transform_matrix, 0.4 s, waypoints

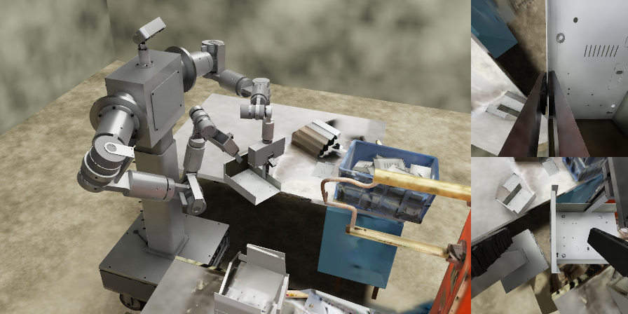R 329 -49 378, 27 47 -84, 87 -50 -1, 96. L 471 -19 287, -1 0 -100, -50 -86 0, 2. Camera 864 -1474 1404, -28 78 -56, 94 34 0
right matrix: 0.424 0.866 0.267 0.329 0.724 -0.501 0.474 -0.049 0.544 -0.008 -0.839 0.378; gripper: 0.096
left matrix: 0.864 -0.504 -0.007 0.471 -0.504 -0.864 0.001 -0.019 -0.006 0.003 -1.000 0.287; gripper: 0.002

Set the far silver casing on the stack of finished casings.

right matrix: 0.426 0.865 0.264 0.341 0.723 -0.501 0.475 -0.029 0.544 -0.011 -0.839 0.337; gripper: 0.036
left matrix: 0.864 -0.504 -0.006 0.471 -0.504 -0.864 0.001 -0.020 -0.006 0.002 -1.000 0.287; gripper: 0.000
